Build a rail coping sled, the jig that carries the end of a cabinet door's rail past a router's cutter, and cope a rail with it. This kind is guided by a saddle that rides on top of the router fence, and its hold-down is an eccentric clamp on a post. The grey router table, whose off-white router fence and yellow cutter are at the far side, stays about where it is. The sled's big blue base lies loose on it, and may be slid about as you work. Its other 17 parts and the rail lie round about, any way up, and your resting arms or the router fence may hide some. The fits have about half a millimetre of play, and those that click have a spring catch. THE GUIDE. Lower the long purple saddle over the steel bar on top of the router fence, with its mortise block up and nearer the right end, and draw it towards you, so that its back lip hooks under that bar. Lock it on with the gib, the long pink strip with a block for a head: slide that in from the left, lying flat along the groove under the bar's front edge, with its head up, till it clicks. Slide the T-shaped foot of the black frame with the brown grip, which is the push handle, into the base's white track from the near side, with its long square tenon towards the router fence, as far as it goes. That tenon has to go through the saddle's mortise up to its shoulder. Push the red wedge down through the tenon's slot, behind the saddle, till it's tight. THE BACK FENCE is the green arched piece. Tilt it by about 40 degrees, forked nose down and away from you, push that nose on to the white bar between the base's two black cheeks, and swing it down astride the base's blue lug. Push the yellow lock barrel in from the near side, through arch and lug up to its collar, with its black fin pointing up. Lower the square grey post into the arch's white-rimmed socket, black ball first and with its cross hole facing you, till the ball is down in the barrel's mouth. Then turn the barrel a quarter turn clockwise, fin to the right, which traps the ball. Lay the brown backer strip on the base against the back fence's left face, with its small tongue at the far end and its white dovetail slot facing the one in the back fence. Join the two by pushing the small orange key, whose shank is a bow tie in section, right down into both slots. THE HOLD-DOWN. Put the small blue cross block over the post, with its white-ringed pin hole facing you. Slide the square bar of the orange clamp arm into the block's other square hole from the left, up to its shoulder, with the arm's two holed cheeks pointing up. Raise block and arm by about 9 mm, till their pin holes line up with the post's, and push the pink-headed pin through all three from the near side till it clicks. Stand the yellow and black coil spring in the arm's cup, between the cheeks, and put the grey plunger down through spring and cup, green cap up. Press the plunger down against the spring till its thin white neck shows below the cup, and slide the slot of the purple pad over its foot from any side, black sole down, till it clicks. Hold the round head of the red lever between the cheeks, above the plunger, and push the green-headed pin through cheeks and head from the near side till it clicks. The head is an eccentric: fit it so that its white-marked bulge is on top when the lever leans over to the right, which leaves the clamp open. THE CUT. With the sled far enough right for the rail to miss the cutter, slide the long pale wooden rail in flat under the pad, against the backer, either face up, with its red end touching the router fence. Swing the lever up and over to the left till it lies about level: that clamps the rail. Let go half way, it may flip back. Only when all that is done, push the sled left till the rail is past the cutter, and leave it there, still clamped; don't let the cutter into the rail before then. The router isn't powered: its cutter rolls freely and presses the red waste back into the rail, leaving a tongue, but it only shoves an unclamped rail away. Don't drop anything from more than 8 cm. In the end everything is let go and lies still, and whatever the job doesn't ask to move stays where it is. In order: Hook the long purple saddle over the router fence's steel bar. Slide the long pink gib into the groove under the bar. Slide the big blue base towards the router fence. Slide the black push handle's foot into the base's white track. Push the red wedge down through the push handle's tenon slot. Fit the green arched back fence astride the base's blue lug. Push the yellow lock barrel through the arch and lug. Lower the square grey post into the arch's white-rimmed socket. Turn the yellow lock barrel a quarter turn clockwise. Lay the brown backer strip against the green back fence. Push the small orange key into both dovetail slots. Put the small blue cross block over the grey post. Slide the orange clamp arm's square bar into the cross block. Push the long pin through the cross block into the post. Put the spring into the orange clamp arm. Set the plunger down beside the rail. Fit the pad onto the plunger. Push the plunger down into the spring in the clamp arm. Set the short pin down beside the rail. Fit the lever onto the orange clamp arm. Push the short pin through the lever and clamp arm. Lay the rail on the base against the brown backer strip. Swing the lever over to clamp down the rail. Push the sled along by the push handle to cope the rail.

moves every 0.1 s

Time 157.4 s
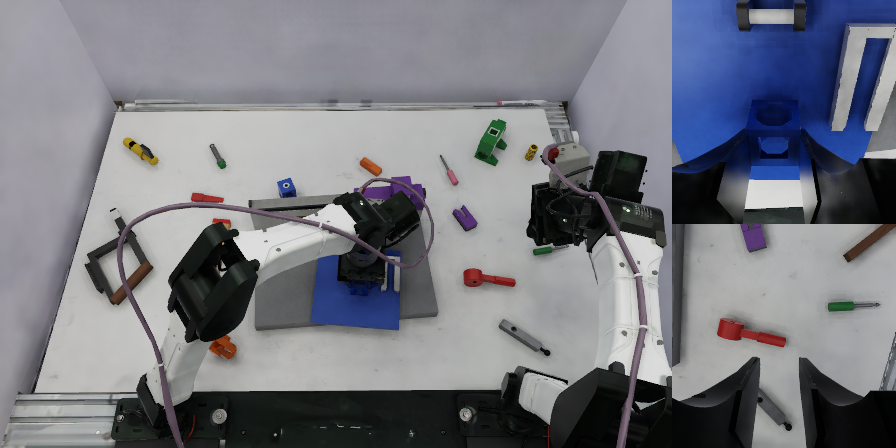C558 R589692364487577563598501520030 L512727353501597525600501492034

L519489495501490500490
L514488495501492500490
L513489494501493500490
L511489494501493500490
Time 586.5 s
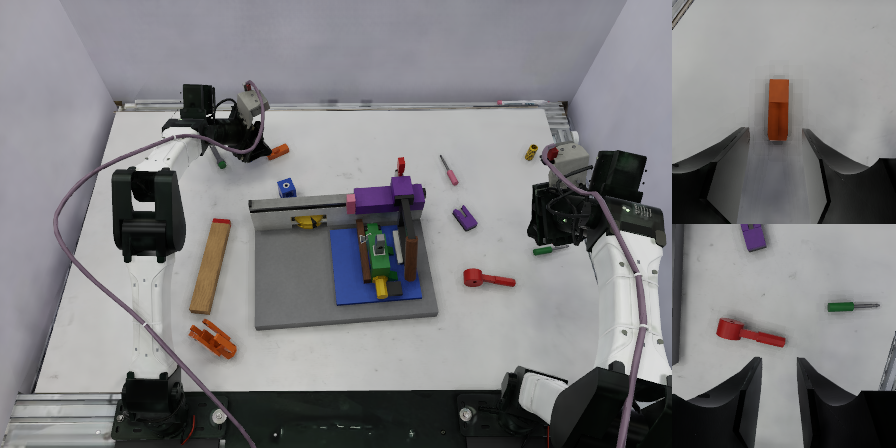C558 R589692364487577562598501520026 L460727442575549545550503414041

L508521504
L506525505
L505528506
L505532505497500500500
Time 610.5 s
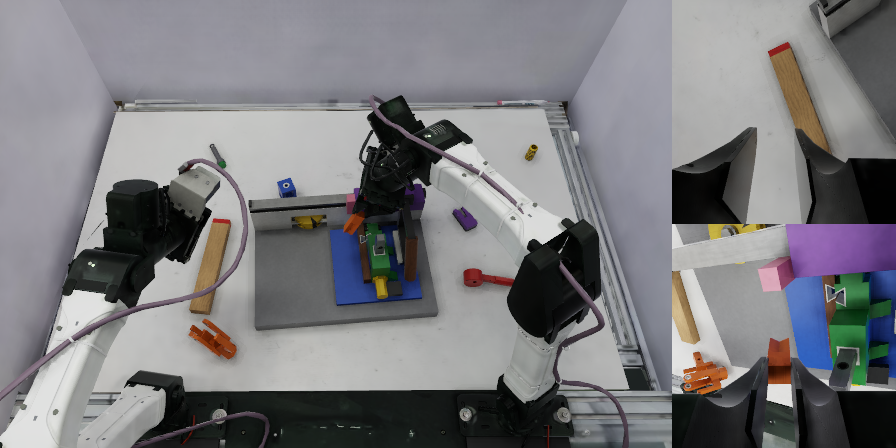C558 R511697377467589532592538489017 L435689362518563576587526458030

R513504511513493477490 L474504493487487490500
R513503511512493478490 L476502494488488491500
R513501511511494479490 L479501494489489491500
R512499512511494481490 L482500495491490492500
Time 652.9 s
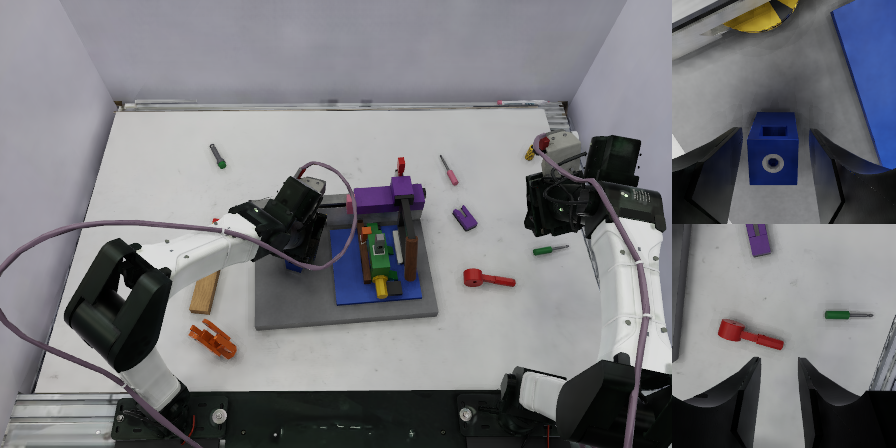C558 R586688367485578560596496529033 L480725370517585549594501467053

R480496515493479486537 L501494504
R479498515493478485527 L501494504
R478499513493478484500 L501494503
R477500511493478483500 L501485502
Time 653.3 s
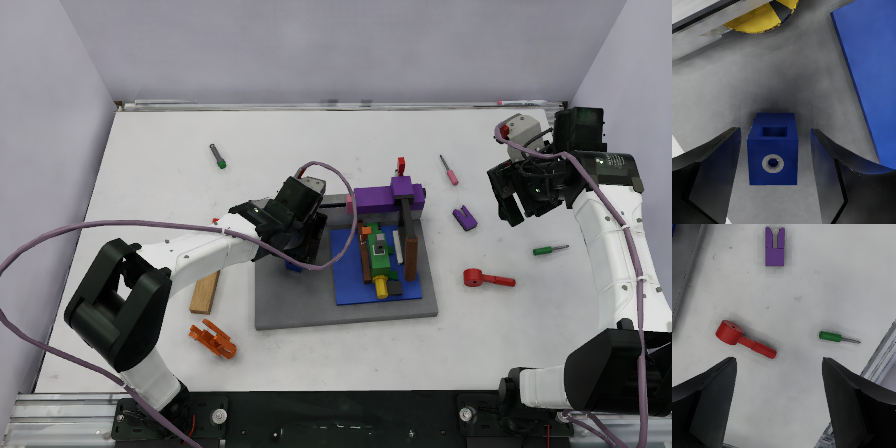C558 R578687373483583552586487549065 L480725370517585550594501467054

R476500511494478483500 L501476501
R475500510494477483500 L500467501
R475501510494477483500 L500458501501500500500
R474502509494477483500 L494457500
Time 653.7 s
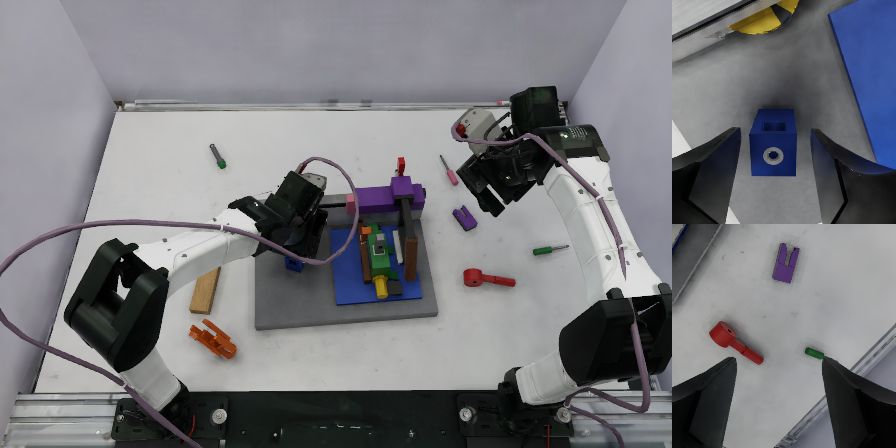C558 R569686379484588545570478568065 L481722371516586549594501467054

R473503508495477483500 L487460498502499499500
R472504506495477483500 L472465493501498498500
R472504505495478483500 L462467492501497498500
R481503502496483487500 L464473494501496498500
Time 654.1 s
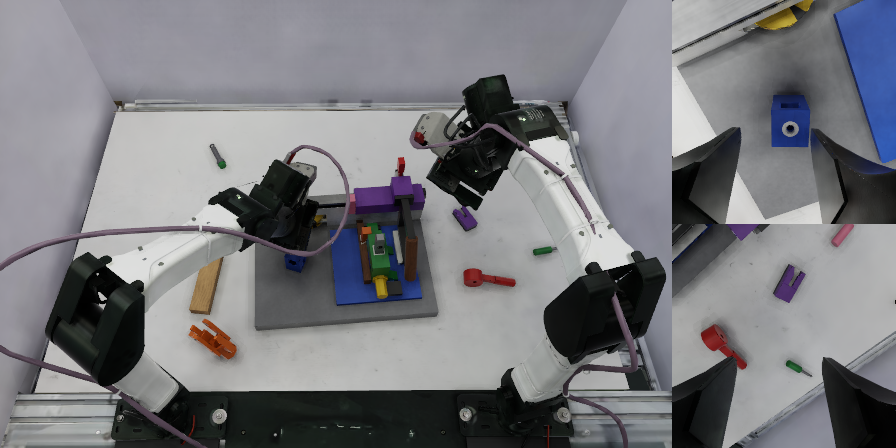C558 R559687382486591539550472582065 L475713370517584551595500469054

R484503500497485488500 L460478491501497499500
R485503498497486488500 L460482488500498500500
R482502500497485488500 L454483487499498500500
R476504501497483487500 L451479488501497500500
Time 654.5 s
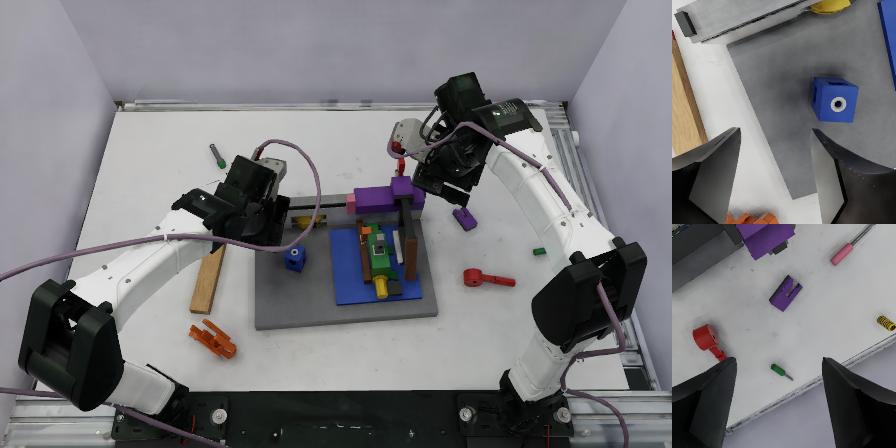C558 R553688384489593536535470589065 L463709369515584552596499473054

R475506500497483487500 L452478487502498499500
R478506498497484487500 L457480486501499499500
R477505498497483487500 L457482486501499500500
R475505498498482486500 L457482486501499500500
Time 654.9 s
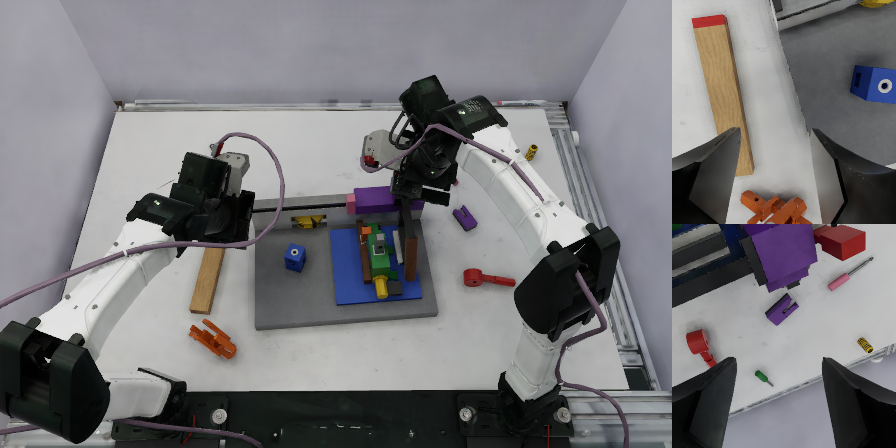C558 R544689385492594533517469593065 L449703368514582556597499477054

R479505497498484487500 L464486486
R475507496498482486500 L463485485501500500500
R472507495498480485500 L463485485502501500500
R479504496498485488500 L472488487
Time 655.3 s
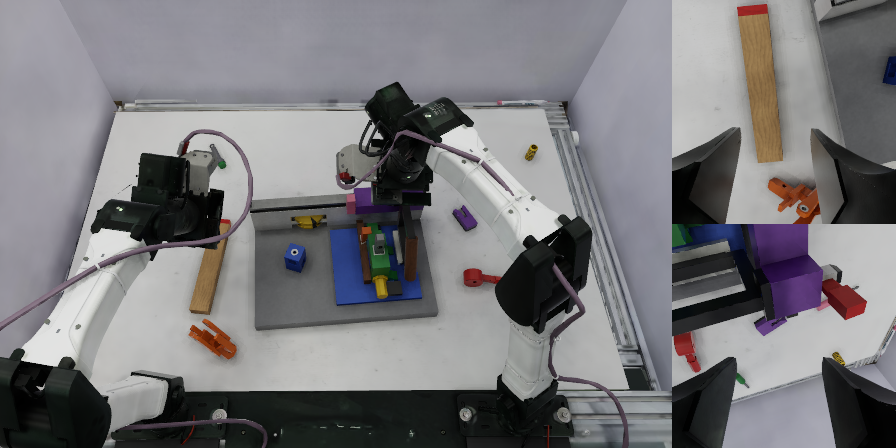C558 R534691385496595532498468595065 L437699366511581558598500481054

R475507493498483487500 L472487487502501500500
R475508492498482485500 L474487487502502500500
R468509491499478483500 L470487487502500499500
R462511489499476482500 L469485487503500500500
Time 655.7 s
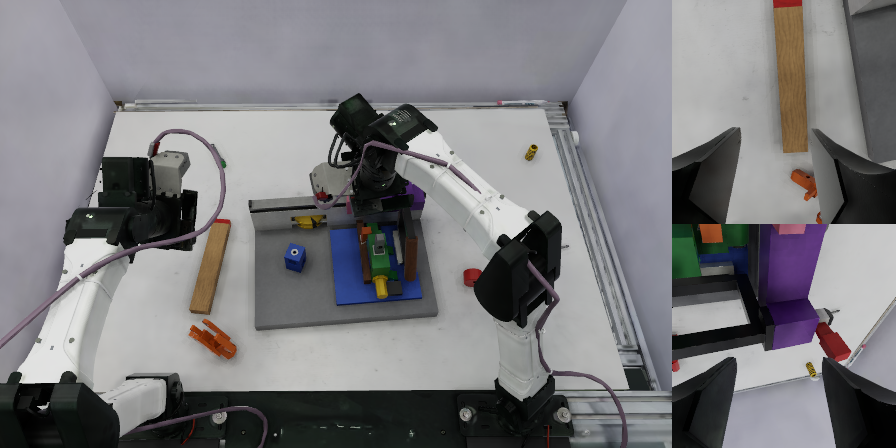C558 R524693384499595531478469593065 L427697364509579560599501483054

R461512485499475482500 L476484489503501500500
R464511485500476482500 L480485490503502500500
R466511484500476481500 L485485492503502500500
R467511483501476481500 L487483493504502499500
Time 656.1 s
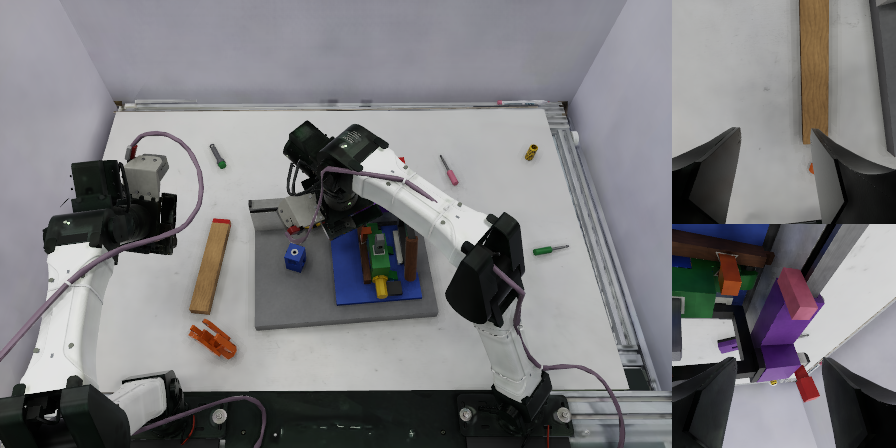C558 R509697380504595532452473584065 L420697362508579560599501485054

R479508487500483485500 L494483495504502499500
R480509485501483484500 L495482496505502499500
R479508484501482484500 L496482497505502500500
R484506488502485486500 L497482498505501500500
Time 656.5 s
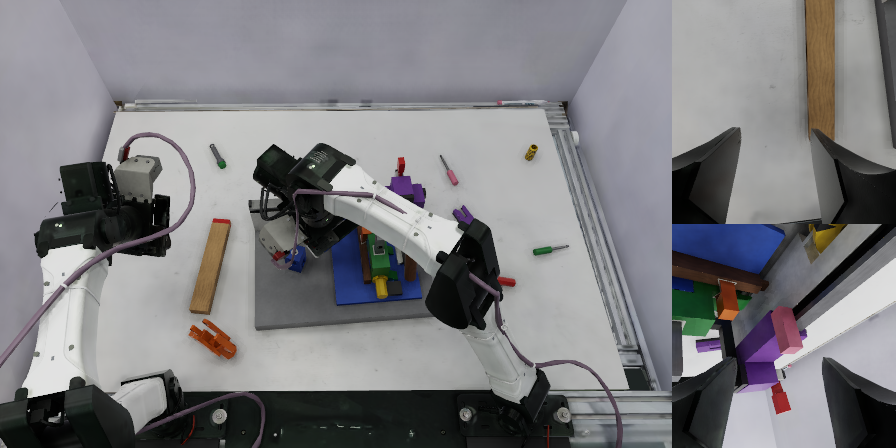C558 R500700376507594534437478574065 L418696361509579561599502484054

R480509483501483485500 L498483498504501500500
R477510480501482485500 L500484498504501499500
R475510479502481484500 L501484498504501499500
R473512476502480483500 L501485498503500499500
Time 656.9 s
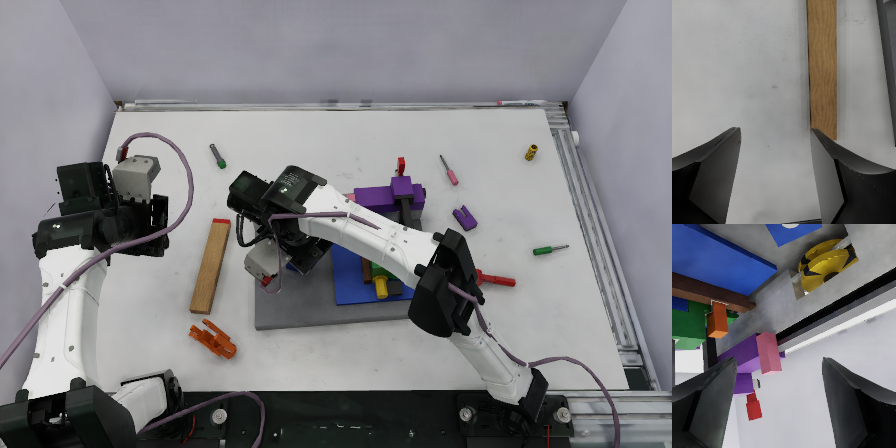C558 R491704371509592537423483562065 L417696361509579561599502483054

R477513476503481483500 L501485498503500499500
R480511478503482484500 L501485498503500499500
R485509481503484485500 L501485499504500499500
R486507482503485486500 L501485499504500499500
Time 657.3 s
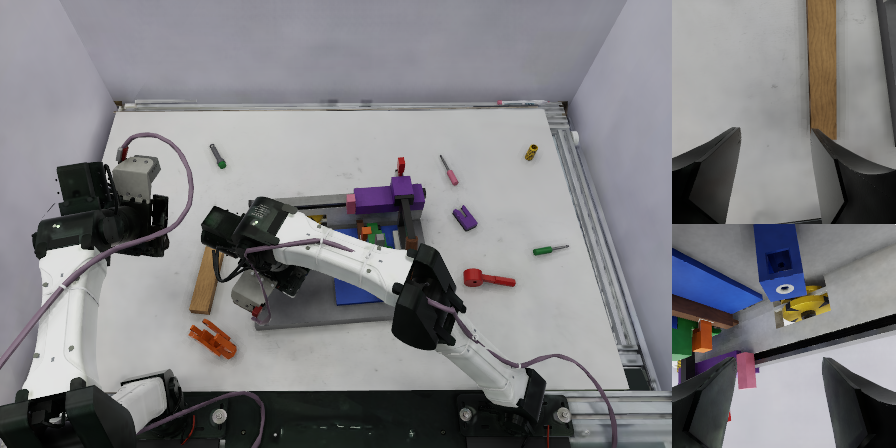C558 R482708364511591541413489548065 L417696361509579561599502483054

R489507484503486487500 L501485499504500499500
R492507485503488487500 L501485499504500499500
R497504489503491489500 L501485499504500499500
R498505491503492490500 L500486499503500499500
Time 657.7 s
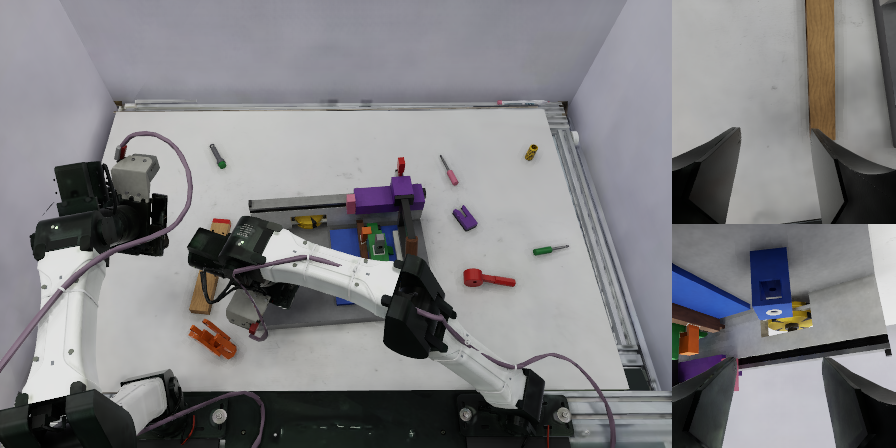C558 R477710360512589543408493539065 L418693361509577563599502483054

R500505492502493490500 L500490499
R501504494502494491500 L500497499
R503507495502495491500 L501502498
R504508498502497492500 L500502498
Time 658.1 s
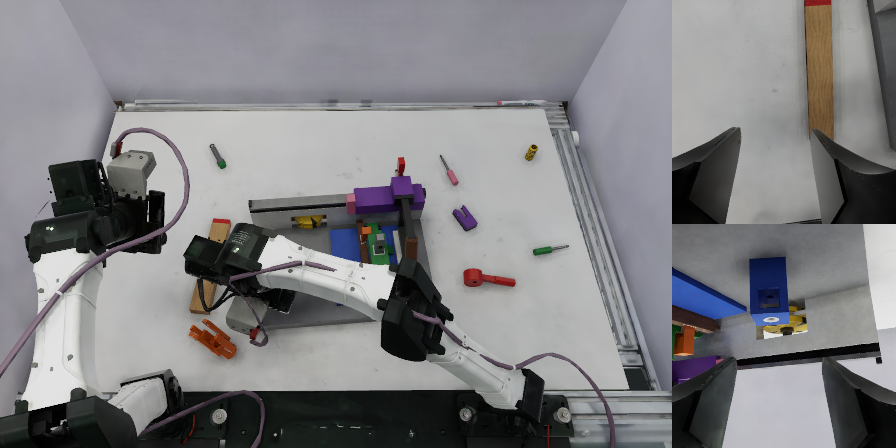C558 R476711359513589544407496535065 L418691361509576564599502483054

R506509499502497493500 L500502499
R507511499501498493500 L500502499
R507513499501498493500
R507509499501498494500
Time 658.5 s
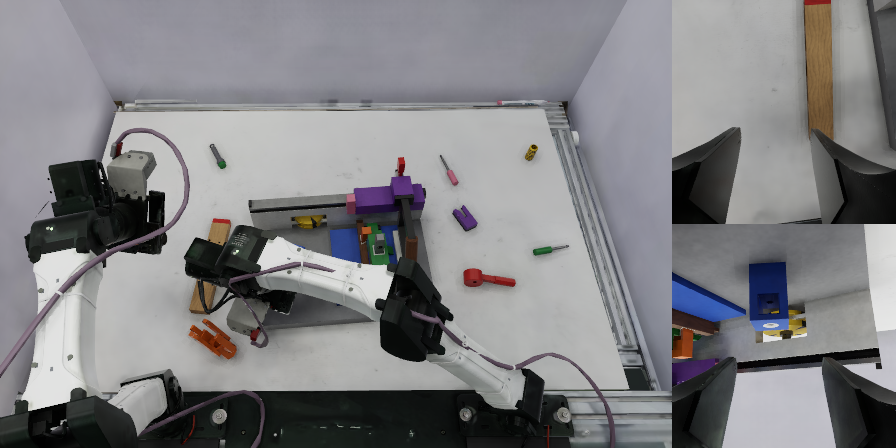C558 R476713360513589545406496535065 L418691361509576564599502483054

R507507499501498493500
R508505498501498493500
R507503498501498494500
R507503498501498494500
R508503498501498494500
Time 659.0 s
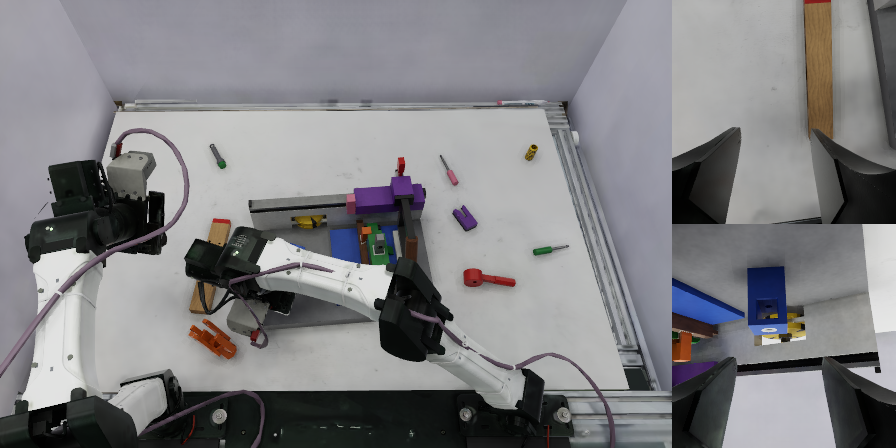C558 R476714360513589545406496535065 L418692361509577564599502483054

R508503497501498493500
R508503497501498493500
R508503497501498493500
R509503498501498493500
R509503498501498493500
R509503498501498493500
R508503497501498493500
R508503497501498493500
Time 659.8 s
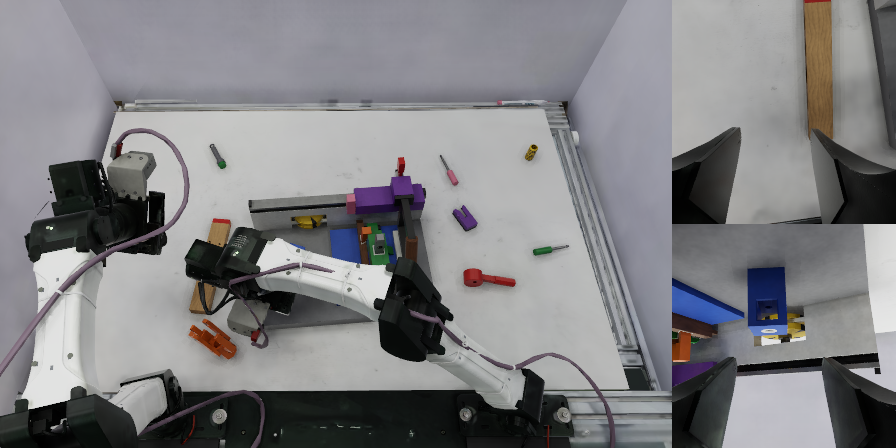C558 R476714360513588545406496534065 L418692361510577563599501483054

R508502498501499494500
R508502498501499494500
R508502498501499495500
R507502498501499495500
R507502498501499495500
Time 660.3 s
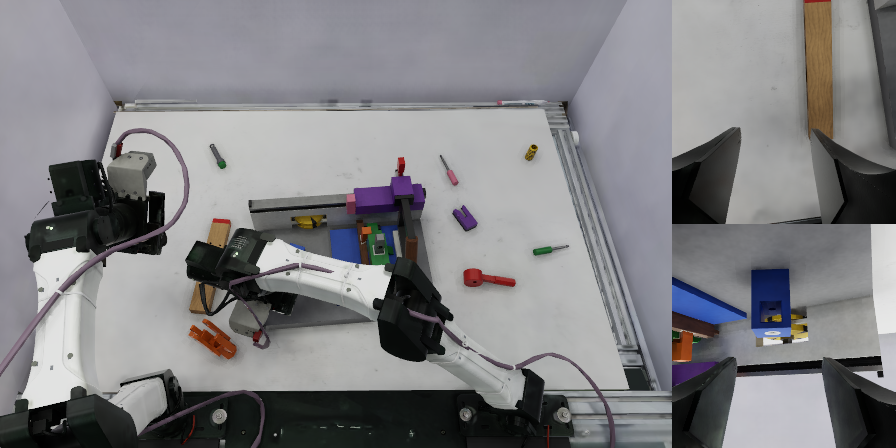C558 R477715360514588545406498534065 L418692361510577563599501483054

R506500498501499496500
R506499498501499496500
R506499498501499496500
R506499498501499496500
R506499498501499496500
R506499498501499496500
R505499498501499496500
R503499498
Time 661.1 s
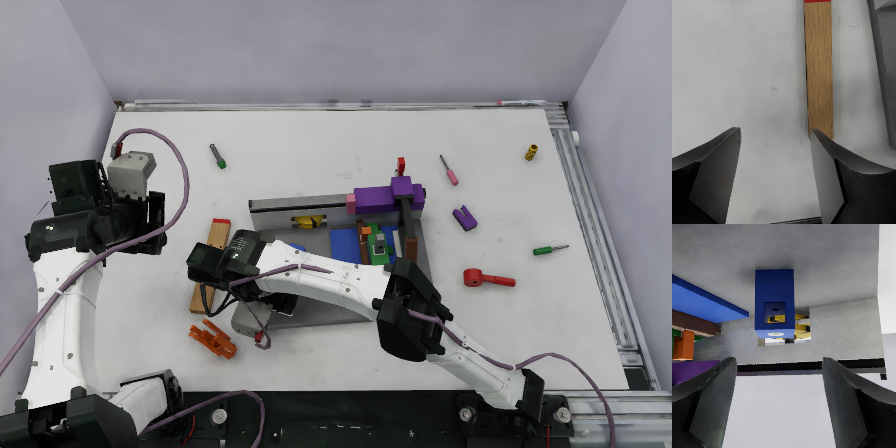C558 R477715360516587546406499534065 L418692361510577563599501483054

R501501499
R501503499
R501503499
R501502499
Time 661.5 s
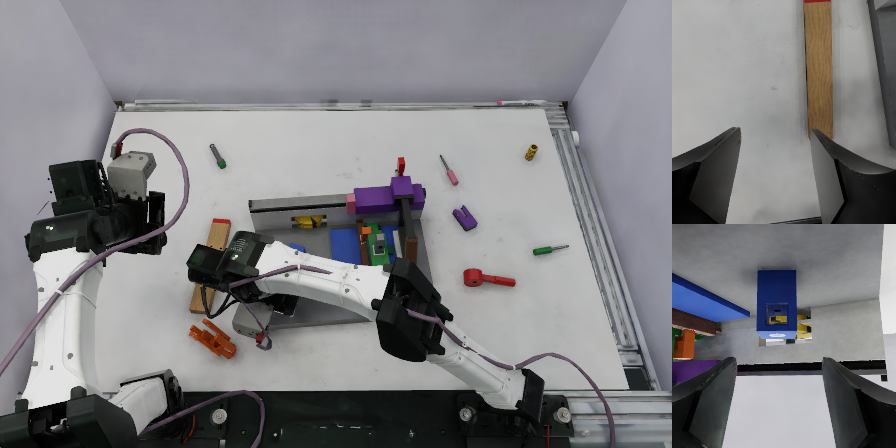C558 R478716360517587546406500534065 L418692361510577563599501483054

hold
hold
hold
hold
hold
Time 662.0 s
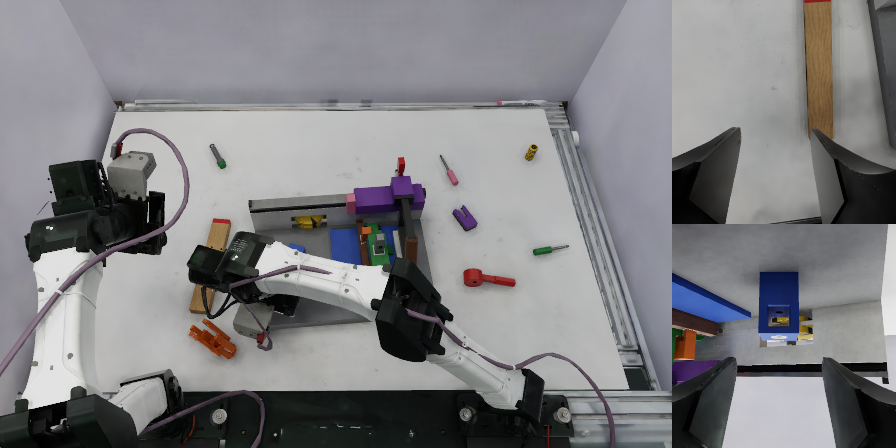C558 R478716360517587546406501533065 L418692361510577563599501483054

R501504503500499500489
R501509506500498500489
R502514509501498501491
R501511512501498503500
